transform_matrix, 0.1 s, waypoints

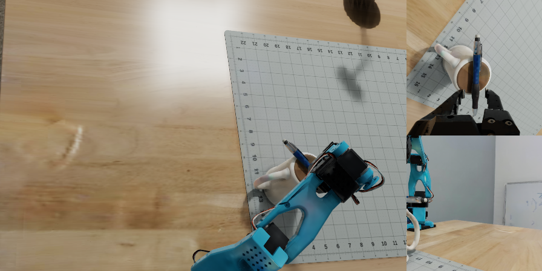R 165 -216 143, 21 -30 -93, 60 -72 36, 27. Camera -31 237 784, 34 -36 -87, -14 -93 34
matrix: 0.777 0.595 0.206 0.165 0.629 -0.716 -0.302 -0.216 -0.032 0.364 -0.931 0.143; gripper: 0.027

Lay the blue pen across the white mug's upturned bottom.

matrix: 0.741 0.604 0.292 0.165 0.671 -0.644 -0.368 -0.188 -0.034 0.469 -0.883 0.163; gripper: 0.028
